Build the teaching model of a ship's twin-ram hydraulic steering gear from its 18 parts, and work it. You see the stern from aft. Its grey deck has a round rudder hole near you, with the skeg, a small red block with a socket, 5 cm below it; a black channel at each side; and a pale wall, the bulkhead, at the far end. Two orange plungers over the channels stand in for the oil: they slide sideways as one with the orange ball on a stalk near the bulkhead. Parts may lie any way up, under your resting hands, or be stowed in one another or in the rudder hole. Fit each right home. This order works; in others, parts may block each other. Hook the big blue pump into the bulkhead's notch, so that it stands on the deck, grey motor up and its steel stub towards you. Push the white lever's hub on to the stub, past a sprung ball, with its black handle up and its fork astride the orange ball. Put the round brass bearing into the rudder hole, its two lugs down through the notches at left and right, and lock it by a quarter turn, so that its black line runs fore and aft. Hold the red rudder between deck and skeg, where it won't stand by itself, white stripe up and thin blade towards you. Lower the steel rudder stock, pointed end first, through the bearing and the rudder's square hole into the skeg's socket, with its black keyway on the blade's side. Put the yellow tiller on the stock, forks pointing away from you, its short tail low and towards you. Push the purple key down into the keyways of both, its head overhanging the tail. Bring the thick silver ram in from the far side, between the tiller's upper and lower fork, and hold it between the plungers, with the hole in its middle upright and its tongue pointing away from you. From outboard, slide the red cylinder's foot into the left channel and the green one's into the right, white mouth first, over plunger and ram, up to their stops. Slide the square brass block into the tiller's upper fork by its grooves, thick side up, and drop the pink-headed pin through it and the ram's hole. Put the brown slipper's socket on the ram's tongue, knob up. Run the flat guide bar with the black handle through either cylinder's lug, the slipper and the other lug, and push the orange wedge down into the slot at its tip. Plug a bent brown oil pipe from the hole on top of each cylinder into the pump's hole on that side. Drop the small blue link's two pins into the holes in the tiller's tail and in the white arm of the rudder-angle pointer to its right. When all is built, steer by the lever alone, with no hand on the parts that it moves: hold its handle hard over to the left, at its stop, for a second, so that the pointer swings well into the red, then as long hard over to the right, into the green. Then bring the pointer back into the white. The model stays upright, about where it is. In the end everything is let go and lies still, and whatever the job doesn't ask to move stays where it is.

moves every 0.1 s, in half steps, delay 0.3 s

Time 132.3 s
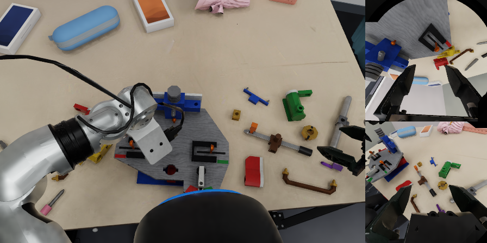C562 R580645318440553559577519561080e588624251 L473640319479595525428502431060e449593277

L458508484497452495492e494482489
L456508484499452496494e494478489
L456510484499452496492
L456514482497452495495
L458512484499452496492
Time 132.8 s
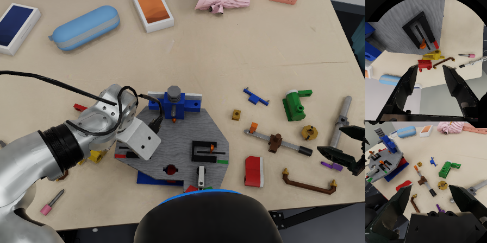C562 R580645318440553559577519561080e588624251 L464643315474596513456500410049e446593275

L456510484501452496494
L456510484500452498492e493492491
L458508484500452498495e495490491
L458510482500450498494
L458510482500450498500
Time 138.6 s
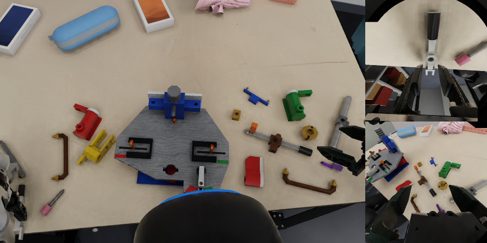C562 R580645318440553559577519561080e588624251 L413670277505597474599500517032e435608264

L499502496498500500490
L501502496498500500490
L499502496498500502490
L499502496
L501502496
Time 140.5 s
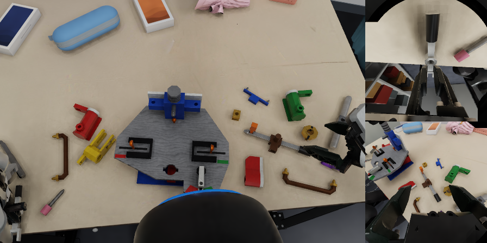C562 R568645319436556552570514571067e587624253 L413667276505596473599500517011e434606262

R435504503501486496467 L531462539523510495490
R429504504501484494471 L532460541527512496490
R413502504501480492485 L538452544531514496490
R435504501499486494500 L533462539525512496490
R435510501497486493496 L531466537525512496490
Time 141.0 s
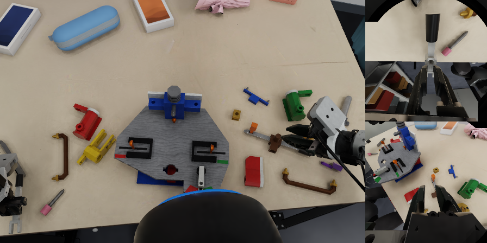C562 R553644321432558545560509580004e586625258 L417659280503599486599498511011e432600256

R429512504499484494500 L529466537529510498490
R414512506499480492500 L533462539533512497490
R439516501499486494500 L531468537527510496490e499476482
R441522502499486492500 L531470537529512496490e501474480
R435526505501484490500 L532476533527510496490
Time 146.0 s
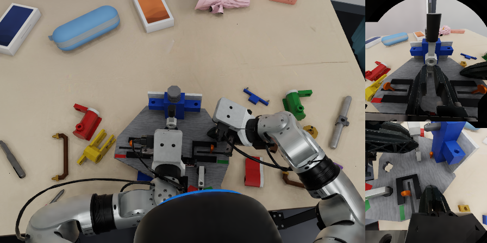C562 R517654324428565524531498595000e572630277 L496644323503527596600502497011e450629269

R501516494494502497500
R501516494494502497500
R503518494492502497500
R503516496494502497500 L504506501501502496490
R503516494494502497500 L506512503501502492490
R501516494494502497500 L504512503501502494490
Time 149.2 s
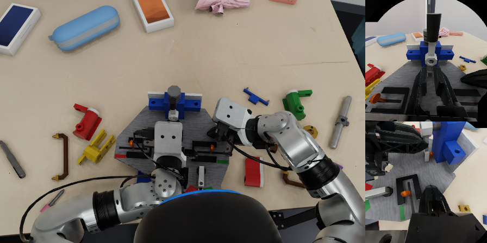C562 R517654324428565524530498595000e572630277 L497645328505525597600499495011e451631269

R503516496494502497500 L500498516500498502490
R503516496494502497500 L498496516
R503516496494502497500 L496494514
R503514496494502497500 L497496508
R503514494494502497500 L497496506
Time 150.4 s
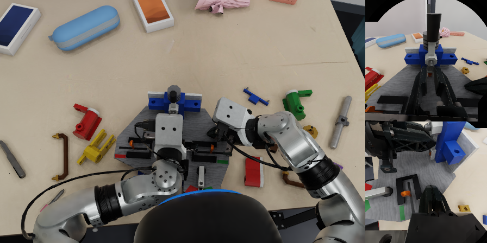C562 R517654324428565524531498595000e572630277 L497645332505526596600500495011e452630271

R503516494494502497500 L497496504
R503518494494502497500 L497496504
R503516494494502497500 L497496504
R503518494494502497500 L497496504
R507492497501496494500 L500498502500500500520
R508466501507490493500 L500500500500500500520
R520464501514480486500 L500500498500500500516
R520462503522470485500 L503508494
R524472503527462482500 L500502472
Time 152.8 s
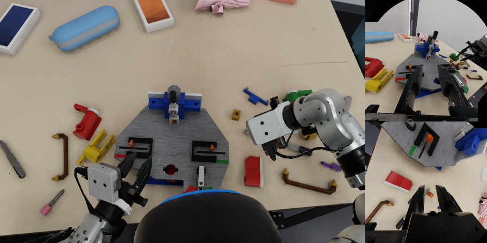C562 R541649323450585514460462584026e581616275 L482637303542512590588473462030e430613240

R548498505527462480513 L463504462498522473500
R551498507527462480507 L465506463496522473500
R551500507527462480500 L473510474494512483500
R551500507527462478500 L482514485491502493500
R549500507527462478500 L491516491492498497500
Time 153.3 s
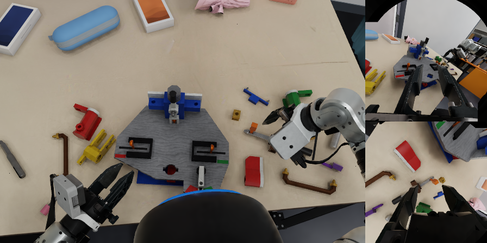C562 R552651323461590517434459563052e583612274 L476633295562497578571459442030e429605236

R549500509527464478500 L493518493490498499500
R547500509525466479500 L495518493490498499500
R541502508523466481500 L495520493490496501500
R537504507521470483500 L497516493492498499500
R537506507521472483500 L499508496
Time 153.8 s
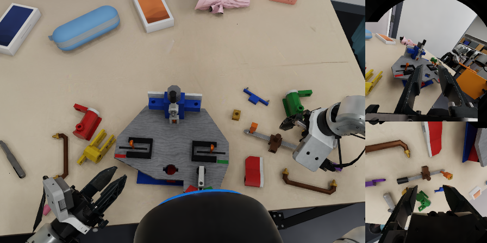C562 R565653324472593525412464533053e583612274 L474632294565493576566456439030e429604235

R539508508521472481500e507494491
R541508508521470479500e512484484
R545510509522466473500
R537520507520466475500
R527510508515476482500
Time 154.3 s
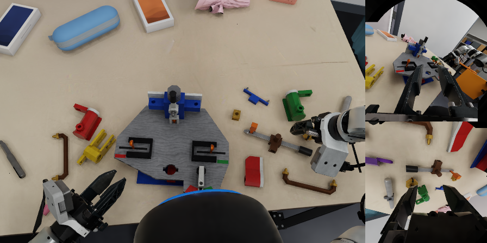C562 R573655326477591534404473508053e583613273 L473634293564496576566453441030e429604235

R521506511514478484500
R517506510514480486500e508478485
R523508509514480484500e510474483
R513506506509486491500
R503506507509486495500
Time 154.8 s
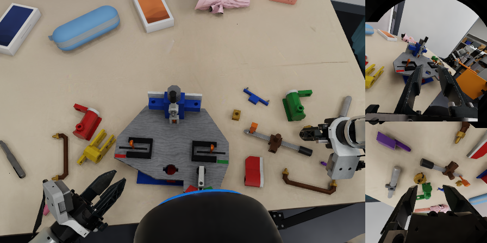C562 R578659327482590540402487486053e585610270 L473634293564496577566453442030e429604235

R509504509511486492500
R517504510514484488500
R517504510514484488500
R515500510510488489500e503480496
R509496507507494495500e500480500
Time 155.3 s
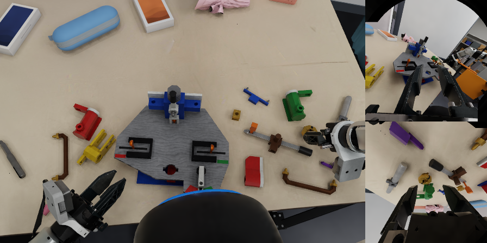C562 R580661327483588544404494474053e587607267 L473634293564496577566453442030e429604235

R506498501
R505504497
R504496501
R506494503
R504494503
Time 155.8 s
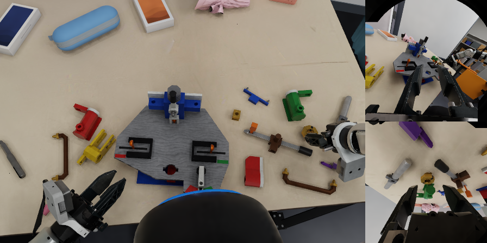C562 R581662328483587546406499467053e587606267 L473634293564496577566453442030e429604235

R502496502
hold
R502498502
hold
hold
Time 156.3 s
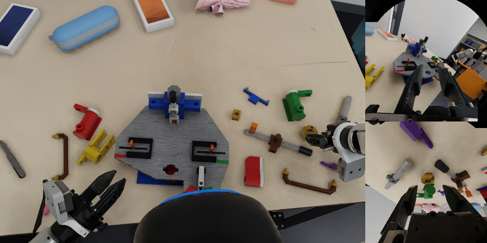C562 R582662328483587546405499468053e587606267 L473634293564496577566453442030e429604235

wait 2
R499510510500502500500
R498520516
R499526518500504498500
R505520507
R503518507
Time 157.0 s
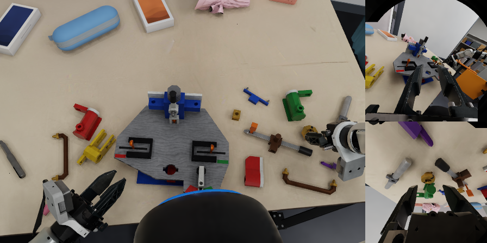C562 R581662330482586548405498469053e587607268 L473634293564496577566453442030e429604235

R501516506e494494511
R499518506e494492513
R500522500
R503530496
R498524502
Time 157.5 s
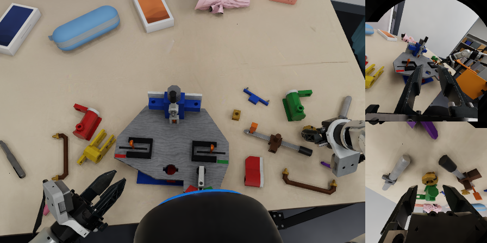C562 R581664333484586549405500469053e585609270 L473634293564496577566453442030e429604235

R497516504
R500508500500500500460
R500506498500500498460e497492504
R498504498500498500460e497492504
R501506496498500500466
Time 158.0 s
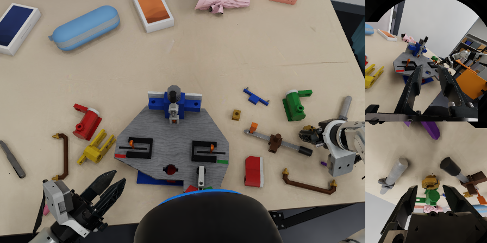C562 R581668333485586548404499471041e584609272 L473634293564496577566453442030e429604235

R499506496498500500466
R501506496498500500466
R498504498
R498504498
R498504498
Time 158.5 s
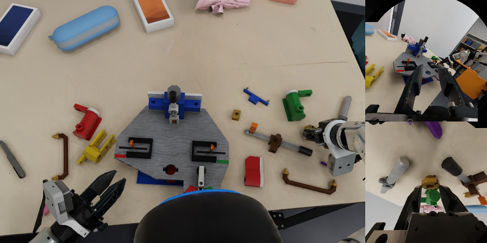C562 R581668334485586549405500470036e584608272 L473634293564496577566453442030e429604235

R498504498
R498504498
R498504498
R498504498
R498504498
R498504498
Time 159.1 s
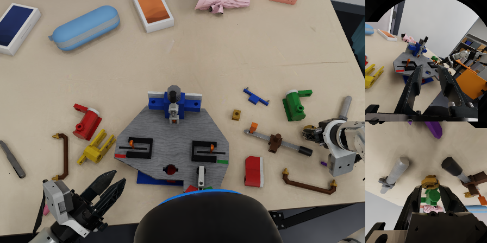C562 R581668334485586549405500470036e584608272 L473634293564496577566453442030e429604235

R498504498
R498504498
R498504498
R498504498
R498480500 L495498495511506508500
R500462500 L489496492518510515500
R500456502 L487496494520510515500
R503464510506500499490 L483492490524514518500
R503476510508500499490 L480490487527514520500
R500480512508500501490 L481492491522510517500
R502480512508502501490 L483494491520510515500
R505484511508502501490 L485494492520510515500
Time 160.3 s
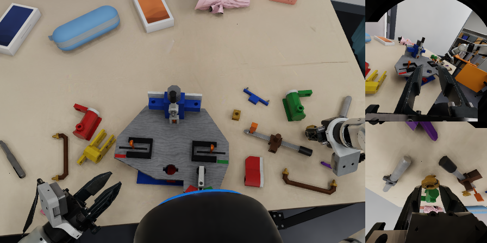C562 R581665332485588545405500470036e584606272 L471634291571493570565468431030e429604235

R505482511508502501490 L481494493520510515500
R505486511506500499490e498484502 L484494496517506510500
R501492506e497484504 L484494498519506511500
R504502499 L484492496522508513500
R507510491 L482492495524510518500
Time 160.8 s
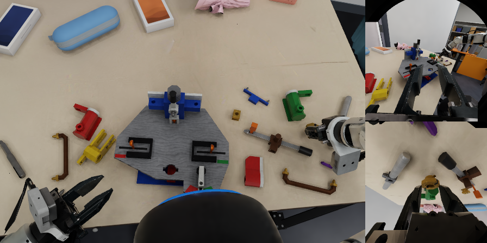C562 R581663333485587548405500470036e585605272 L468633289577492563562483423030e429604235

L486492500516506512500
R499496504 L492494503509502505500
R499496504 L495496505
R500496502 L495496505
L495496505
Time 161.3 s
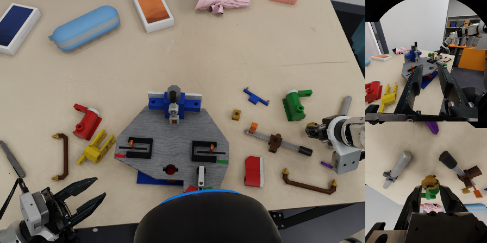C562 R581663333485587548405500470036e584604272 L466632287582491557557497418030e429605235

L495496505
L497498504
hold
hold
hold
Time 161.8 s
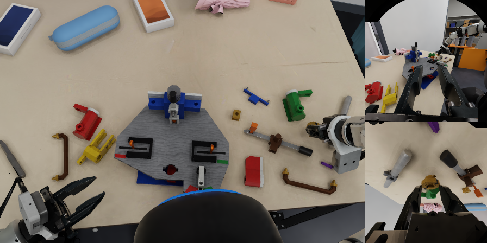C562 R581663333485586548405501470036e584603272 L465632288582490557557498418030e429605236

hold
L503506505486506502500
L509512509471514504500
L512516516459518504500
L514520518455518506500
R475490503500510500490 L515520520454516508489
R449478505500520502490 L515522520454514510488
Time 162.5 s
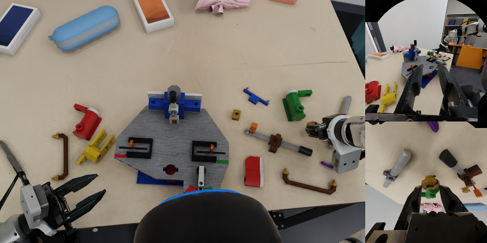C562 R581663333485586548405500470036e584603272 L466632289584497554553493416030e429603236

R425470501499526504490 L515522520456512510483
R417468500499528504490 L513522520456510510489
R416470496499528504490 L511524520460508510486
R412470495499526506490 L511524520462506511491
R430478496499518506490 L506518513472504510500
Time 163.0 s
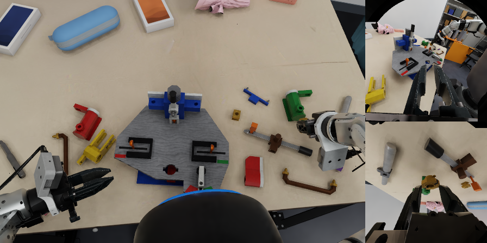C562 R574659334492586550402502482036e584602273 L470635294589516542545469416012e429600239

R430478496499518506490 L504516513475502508500
R428480494498524502490 L504516513475502508500
R418478492499524504490 L508516515475502508500
R417478490499524504490 L506520515473500508500
R421478489499526504490 L506522517470500510500
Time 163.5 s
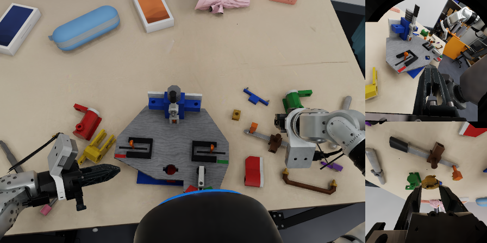C562 R558654333502586550400501502036e581603277 L472639298590530532543451424000e429602244

R417478488499524504490 L506522517471500508500
R419478486500526502490 L504524515470500510500
R419476484500526502490 L502528514468498510500
R420476480500526502490 L502528514471498508500
R425478477500526502490 L502530512469498508500
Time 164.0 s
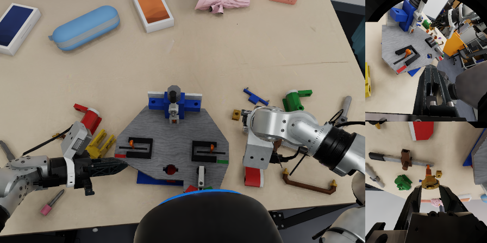C562 R541651331511587548402501521036e573606285 L475644301588541523545439435000e430605251

R425480475500526500490e424448538 L500530512471498508500
R428486469498528498490 L502530512471498508500
R457504474496520497490 L499520508479498505500
R460512470494524497490 L497514504487498504500
R452504469498526498490e422464507 L497512504492500503500
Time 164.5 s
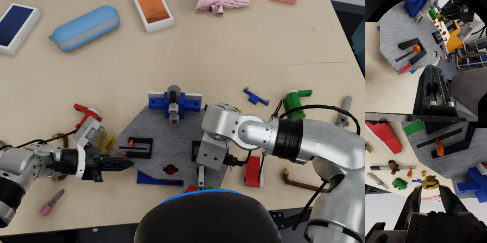C562 R524644328517586548407499536036e560604293 L476649304586548514548429448000e433608258

R429498461500528500490 L501514506494502501500
R442506453500534500490 L501512506
R445510446500536500490 L497510504
R453508447500532500490 L499508504
R471506465500524500490 L499508504
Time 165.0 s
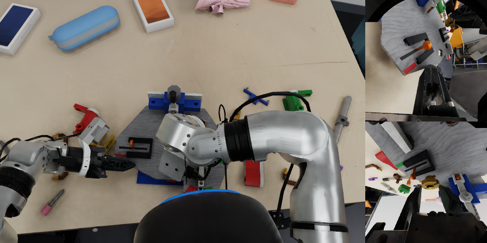C562 R511645319526587542414501551036e542595295 L476654304586551509549425456000e435610262

R478506473500520500490 L498510502
R478508473502516500490 L498512500
R476510470502514500490 L498514500
R483508479502512500490 L498514500
R484506484502510500490e468488481 L498516500
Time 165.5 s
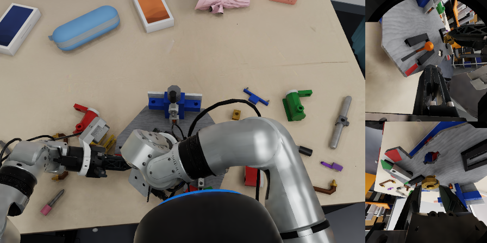C562 R501647309534587536425502567036e526593291 L477654305587549509548424455000e435611263

R488504486502506500490e473486480 L498516500497498506500
R490506486500506500490 L496516499497498506500
R492508489500506500490 L496518497497498506500
R489506490502506500490 L496518497497498506500
R489504490 L496518497497498506500
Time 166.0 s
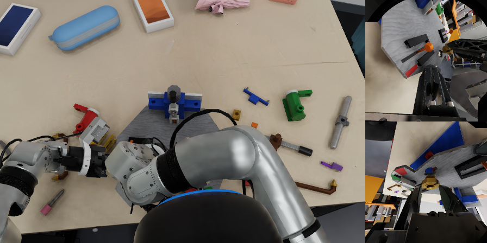C562 R499648305536587534430501571036e520592288 L477654305587548510547424454000e435611263

R493502495e484492486 L496518497497498508500
R494500499e488490488 L496518497497498508500
L496518497497498508500
R500504502 L494518499497498508500
R497502504 L496518499497498508500
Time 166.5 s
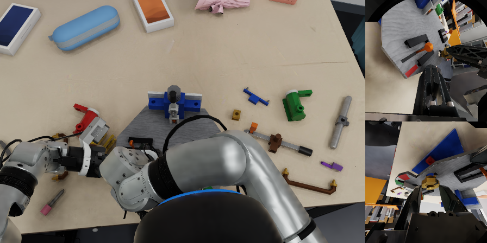C562 R497648302537587532433501574036e517592286 L477654305587548510546424454000e435611263

R497502504 L496518497497498508500
L496518497497500508500
L496518497497498508500
L494518499497498508500
L496518497497500508500
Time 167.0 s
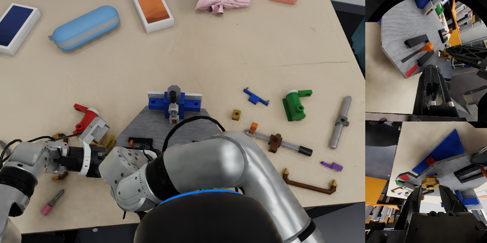C562 R497649302537587532433501574036e516591285 L477654305587548510547424454000e435611263

L494518497497498508500
L496518497497498508500
L496518497497500508500
R500502502502502500490 L494518497497498508500
R499504506504502501490 L494518497497498508500
R501502506 L496518497497500508500
R501502504 L494518497495498507500
R502508500 L494518497495498507500
R502512500 L496518497497498508500
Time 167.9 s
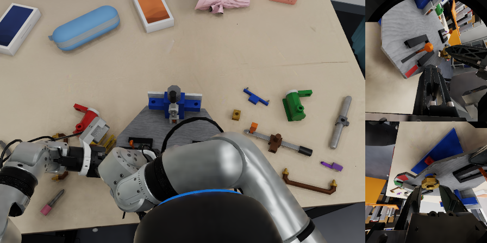C562 R496649303537586534433499574036e516592285 L477654305587548510546424454000e435611263

R502516500e491500493 L496518497497500508500
R500516500e489498490 L496518497497500508500
R502520498 L494518497497498508500
R500520498 L494518497497498508500
R500512500 L496518497497498508500
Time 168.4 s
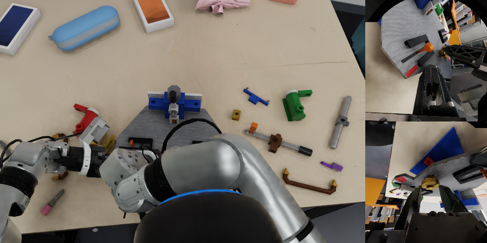C562 R496651304537586535433499574036e515593285 L477654305587547510546424454000e435611263

R500506500 L494518497497498508500
R500504498 L494518497497498508500
L494518497497498508500
L494518497497498508500
L494518497495498507500
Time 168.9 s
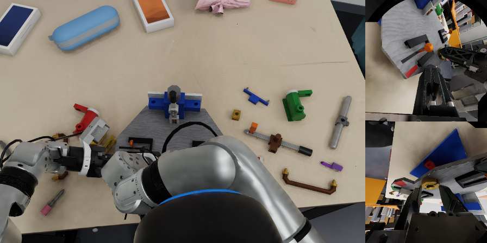C562 R497653303537586534433499574036e515593284 L477654305588547510546424454000e435611263

L494518497495498507500
L494518497495498507500
L496518497497500508500
L496518497497500508500
L496518497497500508500
L494518497497500510500
L496518497497500510500
R500502500498484500490 L496518497497498510500
R500502500500468500490 L494518497497498508500
R500502500500454498490 L494518497497498508500
R498502500500450498490 L494518497497498508500
R498502500500450498490 L496518497497498508500
R500502500500450498490 L494518497497498508500
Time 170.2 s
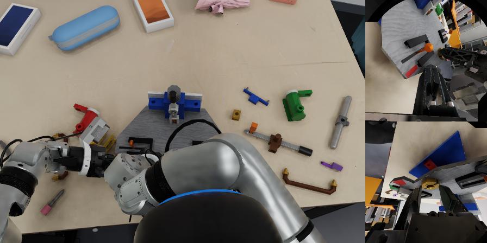C562 R497653303532586539424499565036e516592285 L477654305587548510546424454000e435611263

R500502500500448498490 L494518497495498507500
R500502500500448498490 L494518497497498508500
R500502500502450498490 L494518497497498508500
R500502500502450498490 L496518497497498508500
R500502500502450498490 L494518497495498507500
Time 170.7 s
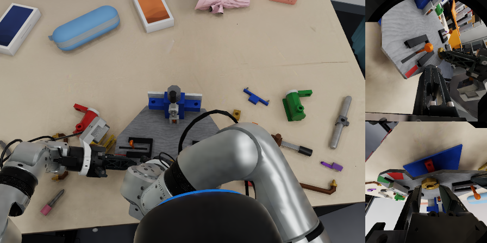C562 R496653304516587547406500534036e522588288 L477654305587548510546424454000e435611263

R500502500500450498490 L494518497495498507500
R500502500500450498490 L494518497495498507500
R500502500500450498490 L496518497497498508500
R500502500502450498490 L496518497497498508500
R500502500502452498490 L496518497497498508500
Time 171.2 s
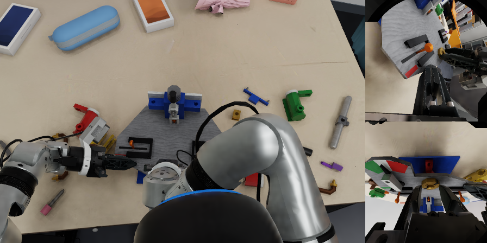C562 R496653304500586550400499502036e527584289 L477654305587548510546424454000e435611263

R500502500502452498490 L494518497497498508500
R500502500500452498490 L494518497497498508500
R502502500500450498490e534492503 L494518497497498508500
R502502500502450498490e534494503 L494518497497498508500
R500502500502450498490 L494518497495498507500
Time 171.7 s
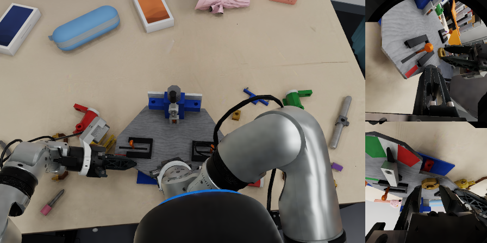C562 R496653304481586547407499464036e533580289 L477654305587548510546424454000e435611263

R500502500502452498490 L494518497495498507500
R502502500502468498490 L494518497495498507500
R502502500502484498490 L496518497497498508500
L494518497497500508500
L496518497497500508500
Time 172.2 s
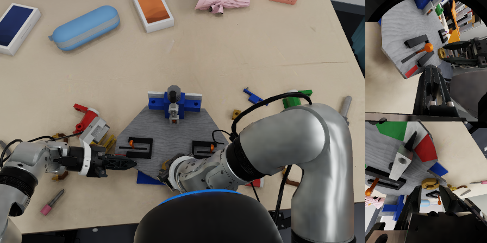C562 R496653304466586538424499435036e539578289 L477654305587547510546424454000e435611263

L494518497497498508500
L494518497497498508500
L494518497497498508500
L494518497497498508500
L494518497497498508500
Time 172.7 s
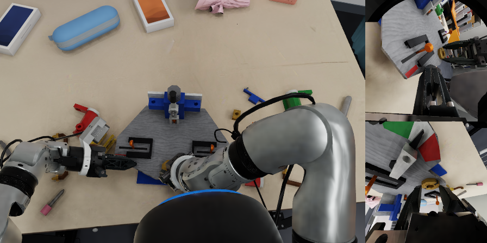C562 R496653304465586537426499433036e539578289 L477654305588547510546424454000e435610263

L494518497497498508500
L494518497497498508500
L494518497497498508500
L494518497497498508500
R500500500500500500520 L498490500503504507500
R500500500500500500520 L502464500509508505500
R500500500500500500517 L502456500521516509500
L506452503531524511500
R509480491 L507460505538528514500
R517460482 L505462505538528516500
R532450476494508497500 L503464505538528516500
R540452473486514496500 L503462505540530516500
